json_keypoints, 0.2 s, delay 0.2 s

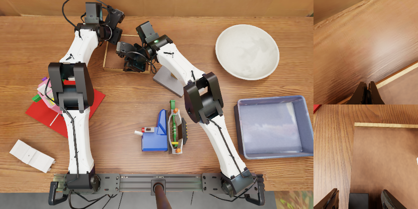R 475 145 49, 3 70 -71, 100 -6 -2, 45. L 635 186 50, 55 -35 -76, -52 -85 1, 0. Camera 55 23 816, 30 -1 -95, 0 -100 1
{"right": {"points": [471.4, 60.9, 134.2, 443.1, 147.3, 49.5, 507.7, 143.1, 48.4]}, "left": {"points": [568.1, 227.4, 140.5, 629.3, 177.1, 49.8, 639.8, 194.1, 49.7]}}

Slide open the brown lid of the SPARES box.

{"right": {"points": [471.3, 61.1, 134.4, 445.4, 147.4, 49.6, 505.3, 143.5, 48.6]}, "left": {"points": [568.2, 226.3, 138.5, 629.4, 175.9, 47.8, 639.8, 193.0, 47.6]}}
